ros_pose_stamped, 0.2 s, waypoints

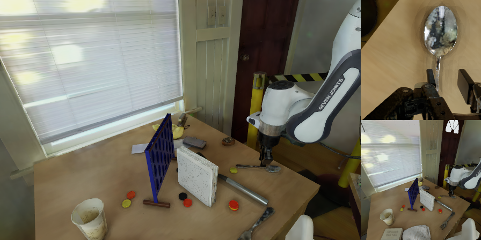R 419 -160 51, 3 -13 -99, -23 97 -13, 32. Camera 425 524 587, 41 -78 -47, -90 -44 -6
pose: {position: {x: 0.4188, y: -0.1599, z: 0.0507}, orientation: {x: -0.114, y: 0.991, z: -0.065, w: 0.010}}
gripper: {position: 0.0315}

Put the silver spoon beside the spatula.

pose: {position: {x: 0.4273, y: -0.1664, z: 0.0218}, orientation: {x: -0.102, y: 0.992, z: -0.068, w: 0.005}}
gripper: {position: 0.0318}
